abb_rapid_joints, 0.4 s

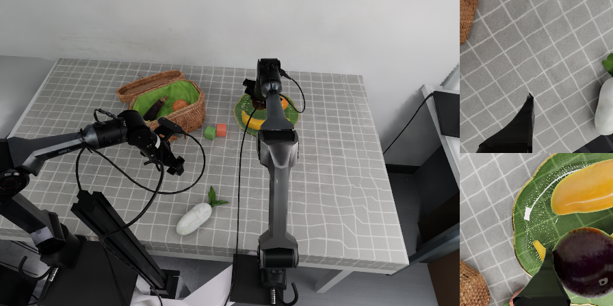R joints 5 134 -129 1 69 33, 549 -238 112, 34 4 -94, -41 -89 -19, 62. L joints -53 93 -74 3 60 -22, 230 21 148, 18 -17 -97, -52 -85 5, 82. Camera -231 -202 897, 57 5 -82, 9 -100 0
T_ROB_R: MoveAbsJ [5.4,134.0,-129.3,1.0,69.4,32.7], vmax, fine, tool0;
T_ROB_R: g_MoveTo 61.5;
T_ROB_L: MoveAbsJ [-52.7,92.6,-73.5,3.3,60.3,-22.2], vmax, fine, tool0;
T_ROB_L: g_MoveTo 82.5;

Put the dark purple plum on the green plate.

T_ROB_R: MoveAbsJ [5.8,136.2,-134.5,1.7,71.5,30.7], vmax, fine, tool0;
T_ROB_R: g_MoveTo 20.3;
T_ROB_L: MoveAbsJ [-71.3,98.0,-69.5,4.0,54.3,-32.6], vmax, fine, tool0;
